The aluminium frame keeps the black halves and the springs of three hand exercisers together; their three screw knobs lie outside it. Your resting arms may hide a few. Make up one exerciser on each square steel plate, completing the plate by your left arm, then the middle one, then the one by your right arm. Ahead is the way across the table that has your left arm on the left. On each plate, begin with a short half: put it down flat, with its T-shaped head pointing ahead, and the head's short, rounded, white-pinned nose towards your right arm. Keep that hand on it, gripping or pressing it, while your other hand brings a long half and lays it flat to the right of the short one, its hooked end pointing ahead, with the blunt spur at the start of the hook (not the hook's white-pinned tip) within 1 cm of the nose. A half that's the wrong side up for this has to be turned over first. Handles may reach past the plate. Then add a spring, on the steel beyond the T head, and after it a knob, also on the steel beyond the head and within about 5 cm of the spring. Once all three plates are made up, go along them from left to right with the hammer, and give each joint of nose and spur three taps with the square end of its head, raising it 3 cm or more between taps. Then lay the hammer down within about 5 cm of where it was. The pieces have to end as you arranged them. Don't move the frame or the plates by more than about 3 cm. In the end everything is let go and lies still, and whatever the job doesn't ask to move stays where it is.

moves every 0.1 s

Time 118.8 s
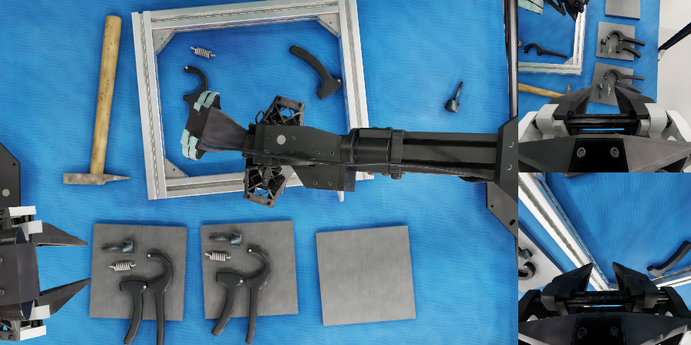C588 R507699268506600499532499595038 L442665230565576501513490401042

R507492528500505503500
R510493530500505502500
R512492536500507502500
R508493528501506502500
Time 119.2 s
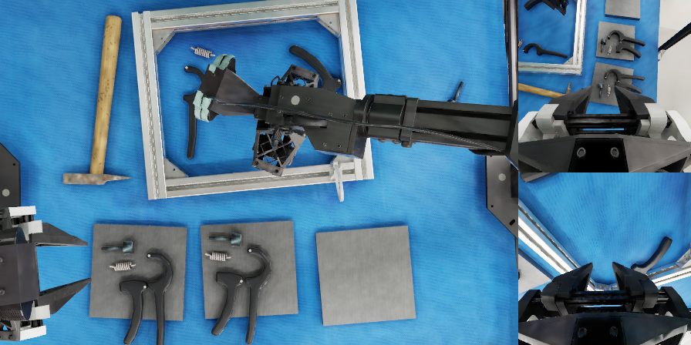C588 R511699279506600499538499592038 L442665230565576501513490401042

R508493528501506502500
R509493530501505502500
R512493537500506502500
R508492529500505502500
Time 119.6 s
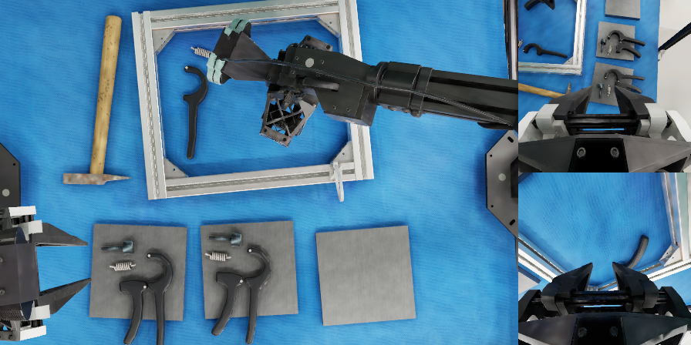C588 R515699289506600498544499590038 L442665230565576501513490401042

R508494529500506502500
R507495529501505502500
R508496532501506502500
R507497527501505502500
